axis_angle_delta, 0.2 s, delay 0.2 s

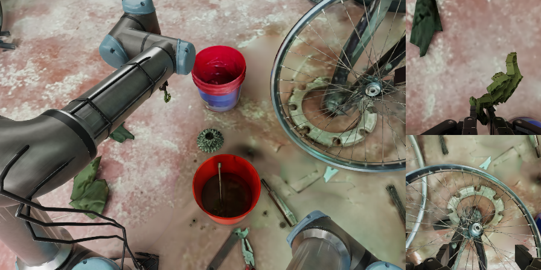R 373 -377 432, 48 -2 -88, 3 100 -1, 88. L 607 222 175, 0 0 -100, 95 -32 0, 17. Camera 5 15 882, 49 8 -87, 2 -100 -8

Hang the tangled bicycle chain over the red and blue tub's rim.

left position: -0.4 0.6 -3.0; rotation: 0.06 0.14 -0.99 3.5; gripper: 0.0
